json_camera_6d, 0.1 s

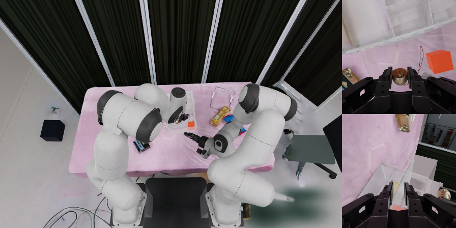R 107 135 1328, -75 -30 58, -44 -42 -79, 19. L 39 38 1280, 1 43 90, 99 14 -7, 25. Camera 1350, -3 -51 -86
{"right": {"position": [0.107, 0.135, 1.328], "rotation": [-0.486, 0.854, -0.186, -0.442, -0.424, -0.791], "gripper": 0.019}, "left": {"position": [0.039, 0.038, 1.280], "rotation": [0.154, -0.891, 0.428, 0.988, 0.136, -0.074], "gripper": 0.025}}

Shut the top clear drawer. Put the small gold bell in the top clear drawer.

{"right": {"position": [0.107, 0.135, 1.328], "rotation": [-0.486, 0.854, -0.186, -0.443, -0.424, -0.790], "gripper": 0.000}, "left": {"position": [0.039, 0.038, 1.280], "rotation": [0.153, -0.891, 0.429, 0.988, 0.134, -0.074], "gripper": 0.000}}
